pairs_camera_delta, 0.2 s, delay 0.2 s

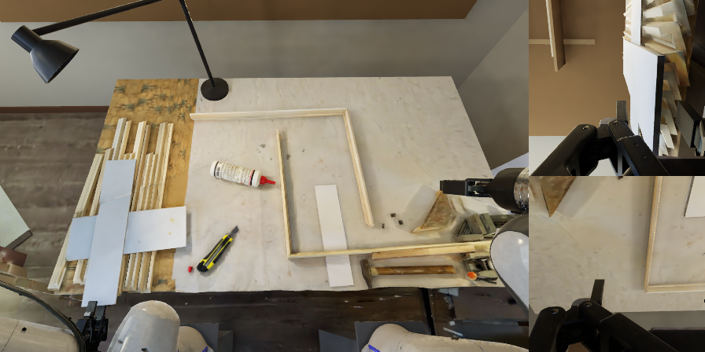R 427 22 602, -1 -1 100, -100 -1 -1, 89. L -480 373 805, -1 -89 46, 0 46 89, 48. Camera 926, 0 -44 -90

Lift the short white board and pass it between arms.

R: position x=-7 y=-4 z=+3 rotation rx=-0.5 ry=-1.5 rz=-0.2 | L: position x=+1 y=-17 z=+15 rotation rx=+1.0 ry=+0.1 rz=+0.4 grip=+1
